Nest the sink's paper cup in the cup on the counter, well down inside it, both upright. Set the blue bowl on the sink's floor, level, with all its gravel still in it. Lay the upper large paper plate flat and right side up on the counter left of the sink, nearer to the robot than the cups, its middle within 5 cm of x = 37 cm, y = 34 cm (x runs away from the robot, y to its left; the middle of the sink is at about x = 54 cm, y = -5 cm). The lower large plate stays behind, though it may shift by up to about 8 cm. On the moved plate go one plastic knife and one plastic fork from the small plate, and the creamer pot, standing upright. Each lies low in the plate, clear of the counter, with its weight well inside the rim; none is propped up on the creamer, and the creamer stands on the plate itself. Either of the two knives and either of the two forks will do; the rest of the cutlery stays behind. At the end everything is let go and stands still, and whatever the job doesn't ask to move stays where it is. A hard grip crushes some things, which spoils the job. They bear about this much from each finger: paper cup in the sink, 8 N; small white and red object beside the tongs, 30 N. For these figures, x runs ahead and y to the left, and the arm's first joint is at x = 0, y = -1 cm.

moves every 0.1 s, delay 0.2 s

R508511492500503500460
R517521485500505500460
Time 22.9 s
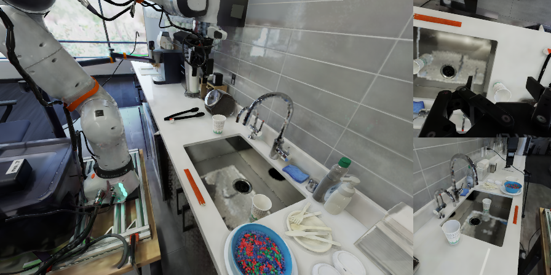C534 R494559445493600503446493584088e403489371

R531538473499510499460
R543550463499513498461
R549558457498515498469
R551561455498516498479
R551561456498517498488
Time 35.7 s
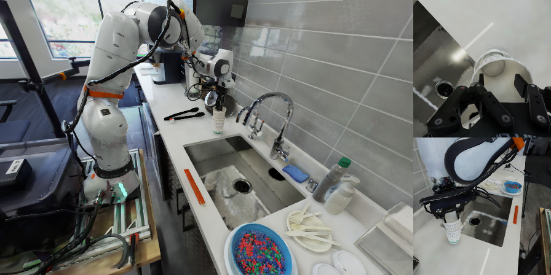C534 R526621495499600498531502595055e456506412

R503518505
R503513504
R503509504
R503507504
R503507504
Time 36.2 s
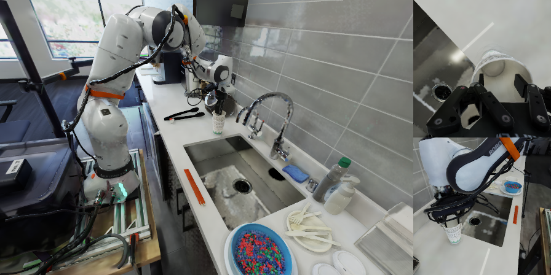C534 R526627496499600498531502595055e458508414

R502507504
R502507503
R501505502
R501503501
hold
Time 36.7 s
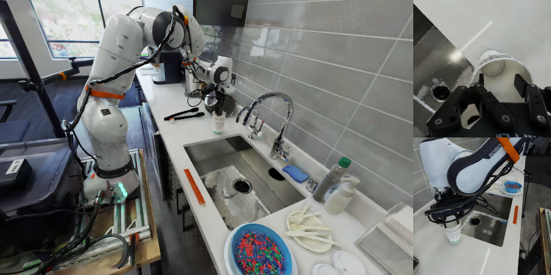C534 R527628496500600499531501595055e458509414

hold
hold
hold
R500499500500499500481
R500499500500499500481
R499499500500500500484
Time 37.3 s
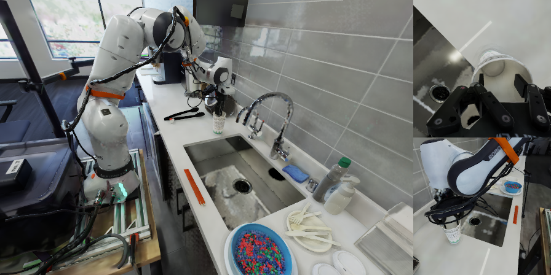C534 R527629497500600500532500595054e459509414

R499499500500500500493
hold
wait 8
R500483500
R500467500
R499460481501498501494
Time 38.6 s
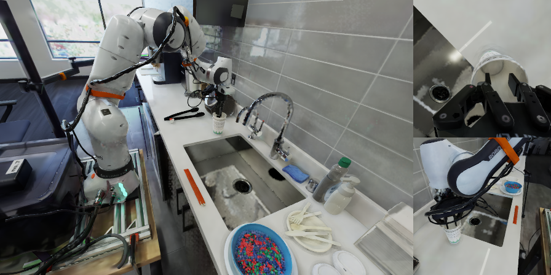C534 R527629497500600500532500595036e458509414

R496458461501496502494
R493472433501494503500
R490485412502492503500
R487495400503491503500
R486500398504490502500
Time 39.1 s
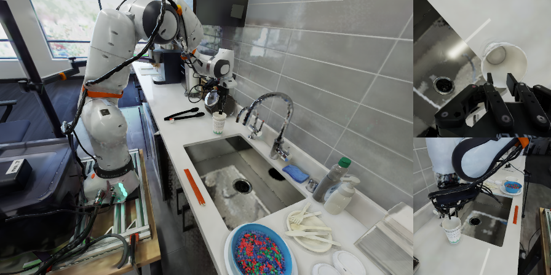C534 R529618488502600501529499596030e453503407

R485501399505489501500
R486500402505489501500
R488499404506489500500
R492498406506489500500
R496498407506489500500
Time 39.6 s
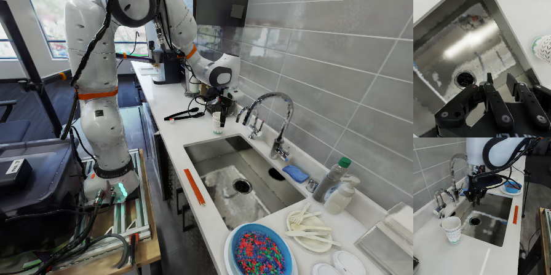C534 R528619452499600503519497598030e443493392

R499498408506489500500
R504499410506489499500
R507499412506489499500
R511500413506489499500
R514500414506489499500
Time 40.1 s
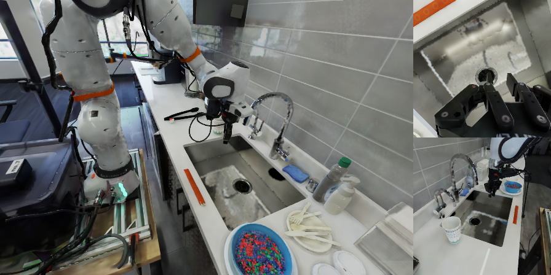C534 R529620412497600508507492599030e435490381

R517500415505489499500
R518501415505489500500
R520502416505489501500
R523503416505489502500
R526505415505489502500
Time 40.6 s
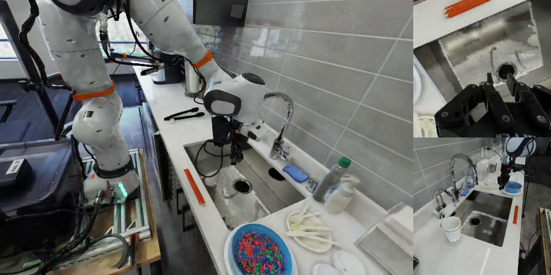C534 R534620381499599512497488599030e436490376

R529506414505489502500
R530507413505488502500
R531508412505488502500
R531508411506488502500
R532509411506488502500
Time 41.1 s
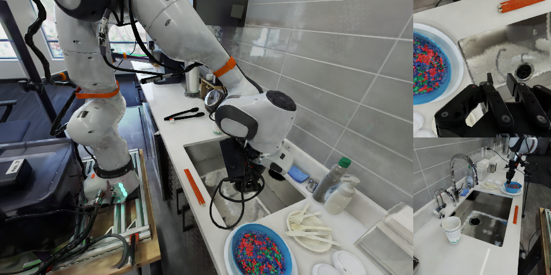C534 R540620348497599516486484598030e446493371

R533510410506488502500
R534510410506488502500
R534511410506488502500
R535511410506488501500
R533517418506488501500
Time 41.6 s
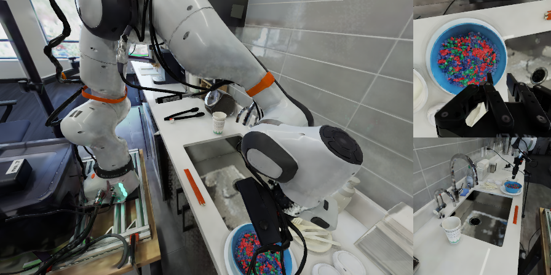C534 R547621315494598519476480595030e462502363

R531522426507489500500
R525534455506491500500
R519544480506493500500
R515542499505495500500
R512535508505496499500
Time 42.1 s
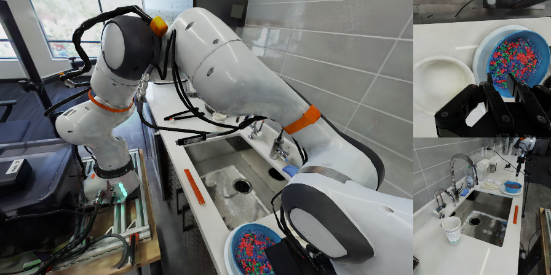C534 R553626287491597521468477592030e476518350

R512521506504497498500
R511510502503497497500
R511505499502498496500
R511503499502498496500
R510504499502498496500
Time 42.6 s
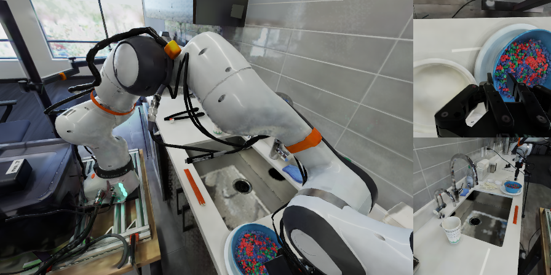C534 R553636288487597522467475591030e480524348

R509504500503498496500
R508504499502498497500
R505504498
R503504498
R502503499
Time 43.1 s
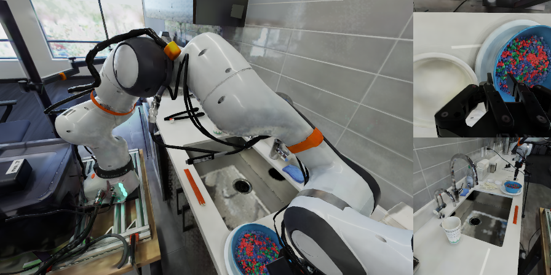C534 R555636288490597523465474590030e480525347

hold
hold
hold
hold
hold
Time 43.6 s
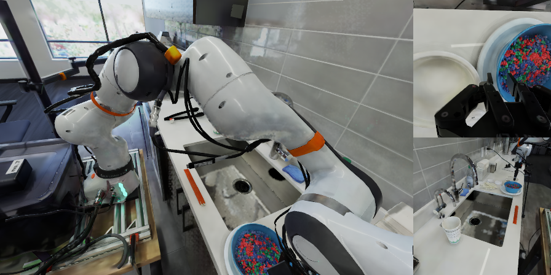C534 R556637288490597524464474590030e480526346

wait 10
R496506502
R493513503
R493521505
R494526506
R497521506
R499514504
R501507502500500499470
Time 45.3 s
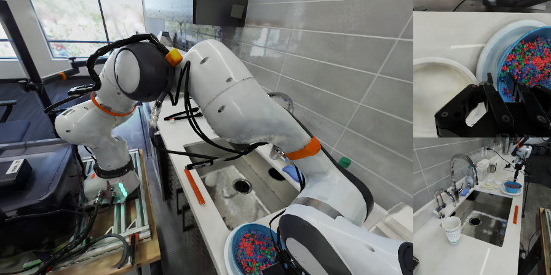C534 R554641289490597524465474590030e480526346

R502503501500500499470
R502502501500499499473
R501502501500499499482
R500502501500499499491
R499503500500499500494
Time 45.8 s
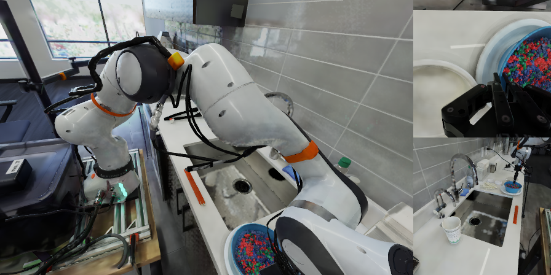C534 R554643289490596524465474590007e481527346

R499503499500499500495
R499503499500499500495
R499503499
R499503499
R499503499
R499503499
R498496500504500502495
R498490502508500503495
R497484504511500504495
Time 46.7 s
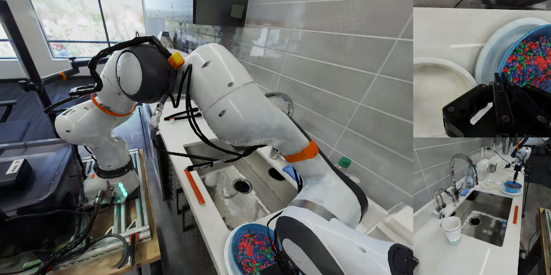C534 R555643290490596525464474590006e481527346

R497479505513500506495
R498472509512500505495
R499467513511500505496
R500462518508500503496
R501457522506501503496
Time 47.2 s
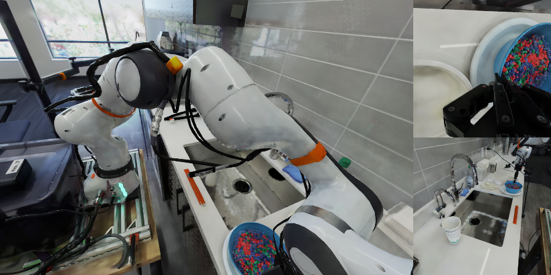C534 R553641292487594533465465587004e481529344

R501460519505501502496
R499462516504502502496
R497466512504502503496
R496470510504503503496
R495472510504503503496
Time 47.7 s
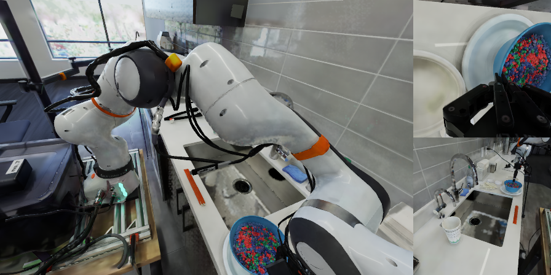C534 R554638295486592535463462585004e481528344

R495472509504503503496
R496474508503503503496
R496480506503502502496
R496489504
R497498501
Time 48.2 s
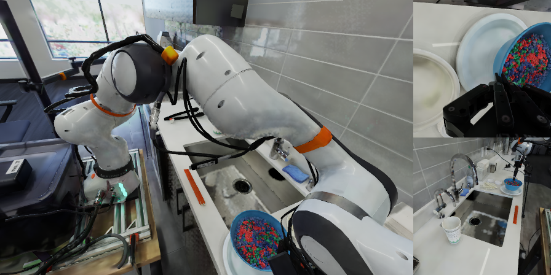C534 R554632297486592537465460585004e480526345

R498505500
R499507499
R500506499
R500506499
R501505499
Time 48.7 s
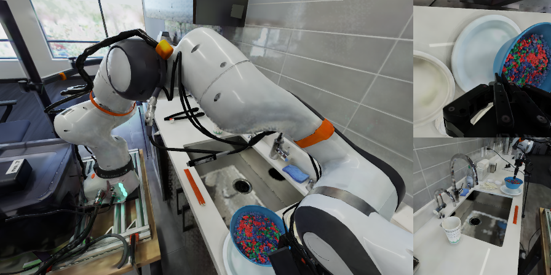C534 R553629298485591539467458584004e478524344

R501503499
R502501498
R502500498
R503500498
R502500498
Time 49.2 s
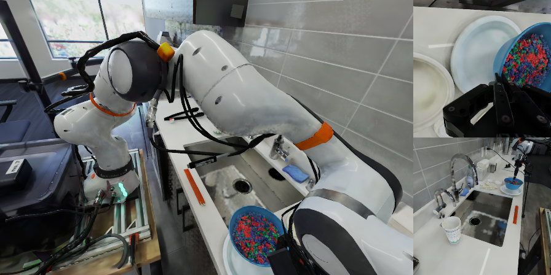C534 R553630298484591540467457584004e479525345

R502500498
R501501498
hold
R499500515
R497499532
R495499554
R491497574
R486495586
R481493590
R477495590
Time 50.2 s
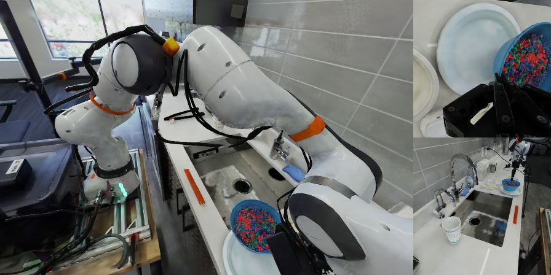C534 R555633312483591538465458584004e478520351

R475498587
R474502585
R474505583501503499496
R475507583501503499496
R476509582501503498496
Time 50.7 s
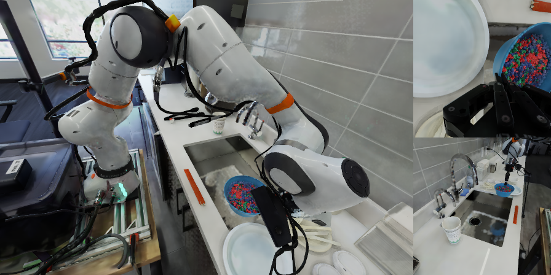C534 R553635339482591537465459584004e474511362

R477510581501503498496
R477510579501503498496
R478510578501503498496
R478509576501503499496
R479514573501504499496
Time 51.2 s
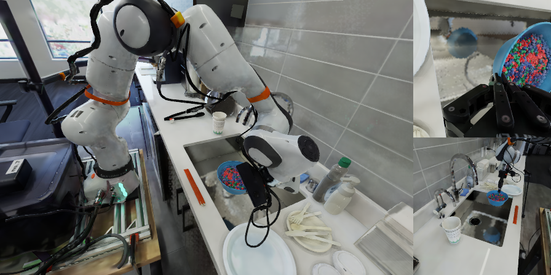C534 R548641369482591538464458584004e470507371

R479519570500504499496
R481527557500503499496
R482534545500503499496
R486543529500503499496
R489550518500503499496
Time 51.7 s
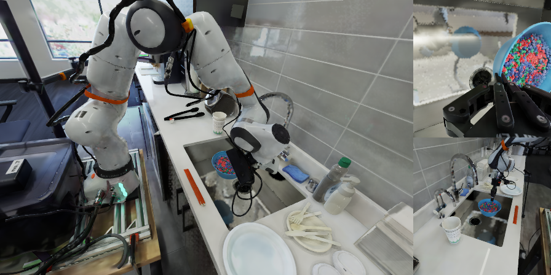C534 R544649396483591538464458584004e471507378

R491555509
R492556505
R495556504
R498555504
R500544503
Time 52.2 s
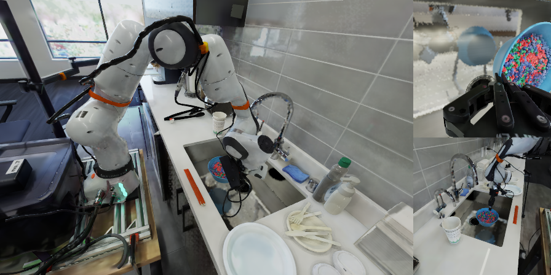C534 R540668403483591537466459585004e479515381

R500534502
R501523500
R501515499
R500511499
R499510498
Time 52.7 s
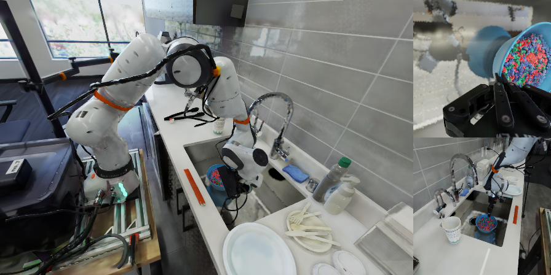C534 R540683404483591537466459585004e487525382

R497511498
R496513498
R496510498
R496506498
R496503499
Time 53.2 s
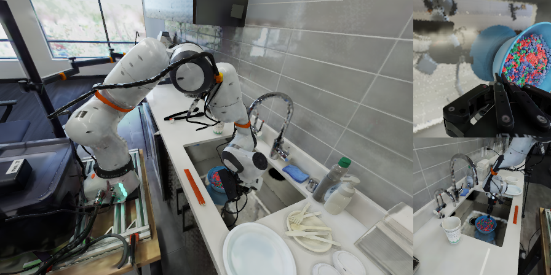C534 R541687404484591537466459585004e489529382

R496501499
R495501498
R495501498
R494501497
R494501497
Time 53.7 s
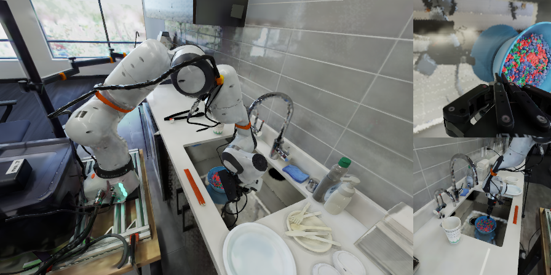C534 R541688405484591538466459585004e489530381

R494501498
R494501498
R494500499
R494500499
R494500499
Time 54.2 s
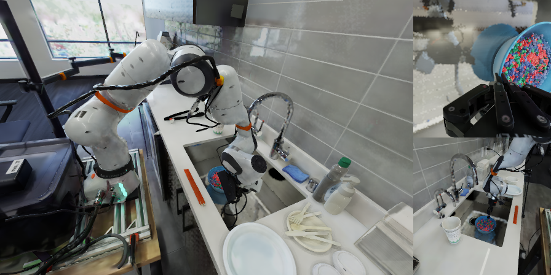C534 R541688404485591539466458584004e489530380

R495500499
R497500499
hold
hold
hold
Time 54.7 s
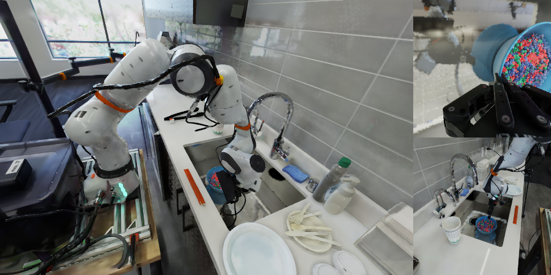C534 R540688404485591539466459584004e489529381

R500500500500500501516
R500500500500500501516
R500500500500500501515
R502500500500500501506
R503499500
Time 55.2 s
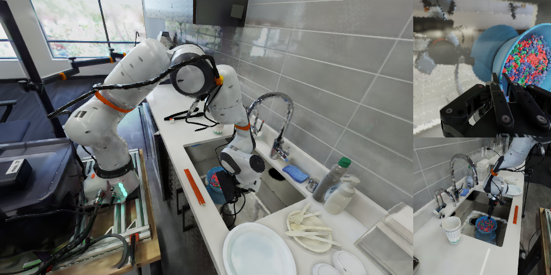C534 R539688404485591539466458584017e489529381

R503499500
R503499500
R503499499
R503500499
R502500500
hold
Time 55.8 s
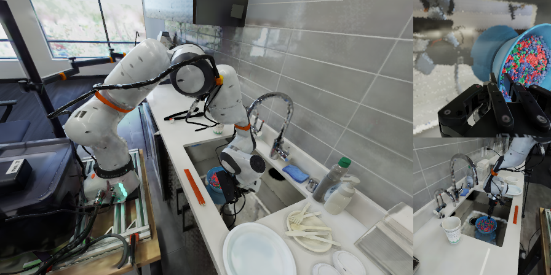C534 R540688404484591539466458584020e489529381

hold
hold
R502490495
R504478490
R503461486
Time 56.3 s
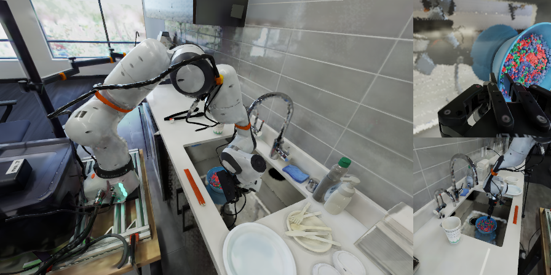C534 R540688404484591539466458584020e489528381

R501448485
R494434485
R488425485
R485422478499502499500
R484423470497503499500
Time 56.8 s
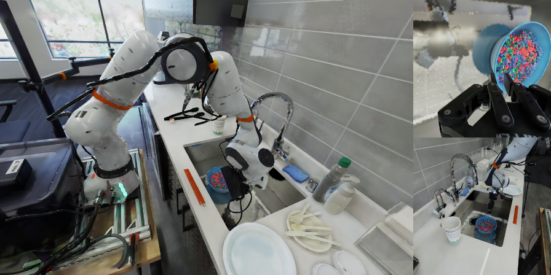C534 R543674399484591539466458584020e483520380

R488436453495506498536
R493448439493509498536
R498464427491511498534
R502475421490512498525
R505481420490513498516
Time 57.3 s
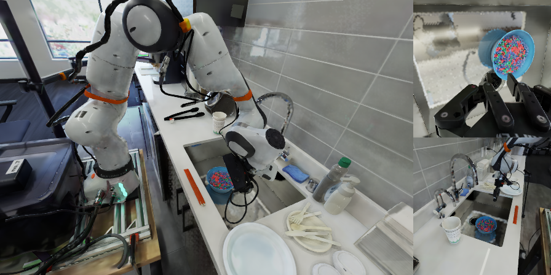C534 R543650383488593534471464589036e469505377

R508484419490513498507
R512484419490513497500
R516484419490513497500
R517490425491512497500
R517496431491511497500
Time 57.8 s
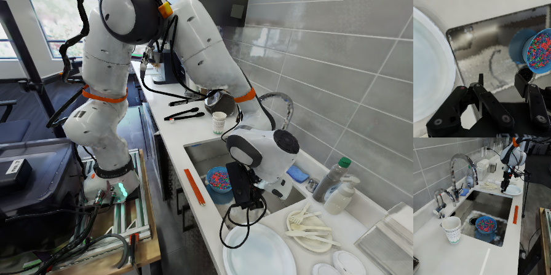C534 R545642352494597522486477596056e464502372

R514515456494507498500
R512532477496504498500
R510539491497501499500
R510539498
R512528500
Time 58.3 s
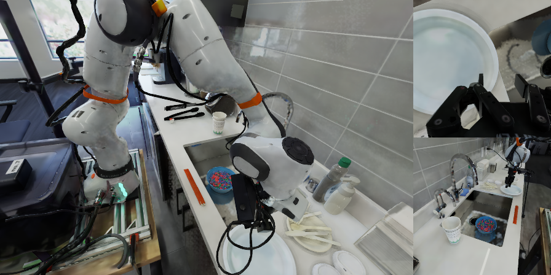C534 R547641333498599515497485599056e466503368

R513518499500501497500
R513510498500501496500
R512507498500501496500
R511506498500501496500
R510507499500501496500
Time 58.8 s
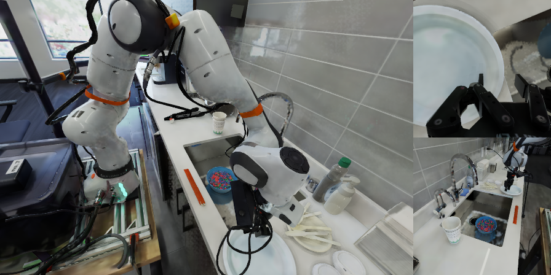C534 R547648333496599514497486599056e470507368

R508507499501500497500
R504506498
R502504498
R501501498
hold
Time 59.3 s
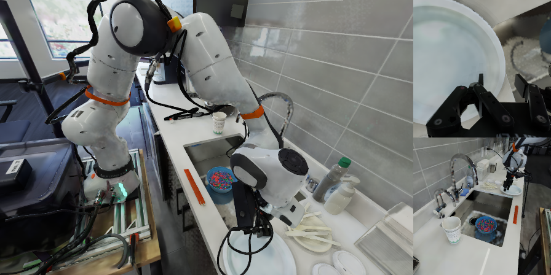C534 R550649333499599514498486599056e471508368

hold
hold
hold
hold
hold
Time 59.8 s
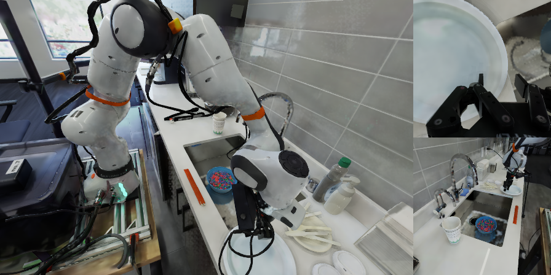C534 R550649333500599514497486599056e472508367

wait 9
R495502502
R492506504
R492510505
R493514505
R497517504
R499519502
R500517500
R501514498
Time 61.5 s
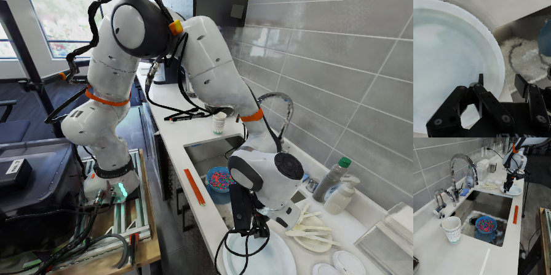C534 R548652335499599516497484599056e472508367

R502510497498500499460
R502507497498500499460
R502506497498500499460
R502506498499500499460
R501506498499500500466
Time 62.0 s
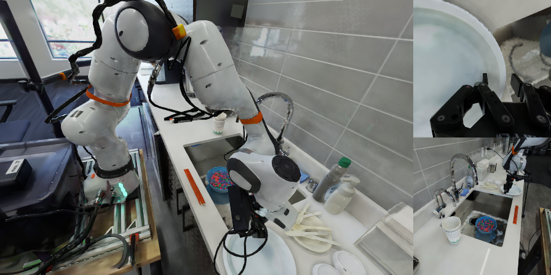C534 R548654335499599515497485599039e473509367

R500505499499500500474
R500506499500500500475
R500506499500500500475
R499506500500500500475
R499506500
R499506500
R499506500
R499506500
R499500500497500501490
R499494499495500501490
R499488500492500501490
R497483501490500501490
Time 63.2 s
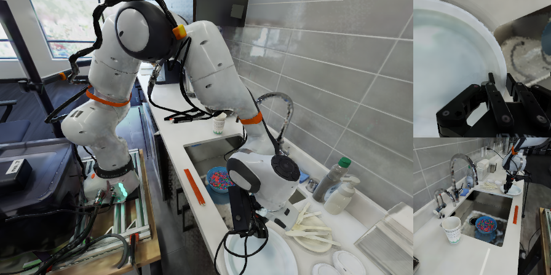C534 R549654335500599514497486599025e473509368

R495474504485501501490
R494465507481501500478
R493458511477502500480
R492454514475502499482
R492453516474502499485
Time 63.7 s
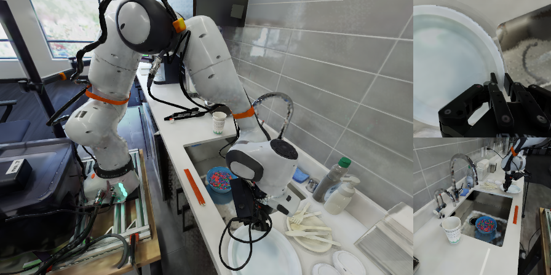C534 R550648334500600494495506600016e469506375

R492454515474502498486
R492455513474503497487
R491456511475503498487
R490467506482504499490
R491477501490504499490
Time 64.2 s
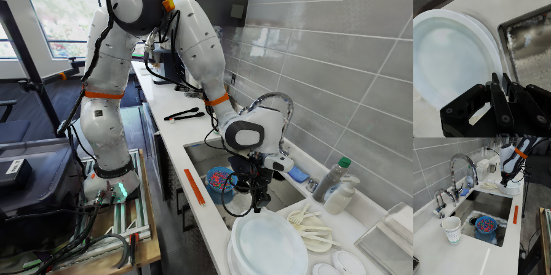C534 R550635340502593464494536593013e461501386

R492485495495504500490
R492488491497503500490
R492489491498503500490
R493489494498503500490
R494491497
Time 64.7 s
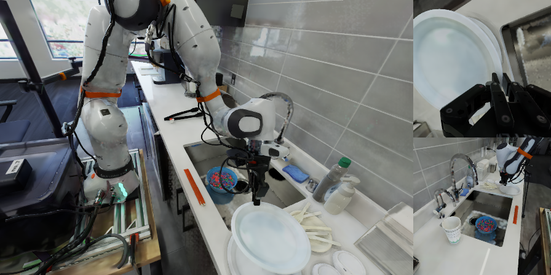C534 R550630342502589454495546589013e458499389

R496493501
R498496502
R499499501
hold
hold
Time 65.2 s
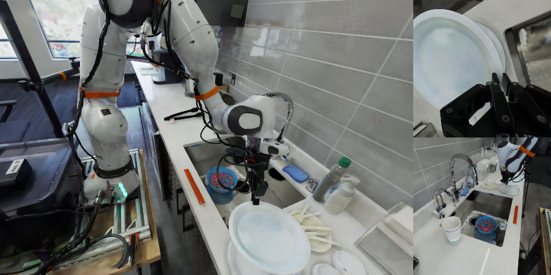C534 R548627341501588453497547588013e455497388

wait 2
R502501499
R502501499
R502501499
R502501499
R502501499
R502501499
R502501499
R502501499
R502501499
R502501499
R502501499
R502500499
R502500500
R502499500
hold
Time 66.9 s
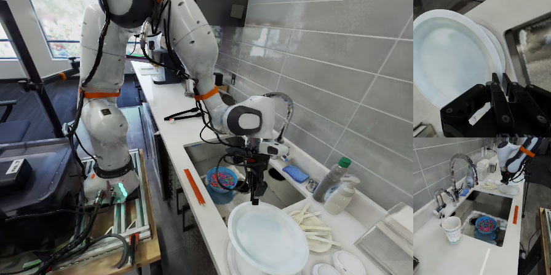C534 R548628341501588453497547588012e455497388

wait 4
R491501514500497500490
R483502527501494500490
R469504548501490500490
R457504565503487500490
R448503575505486500490
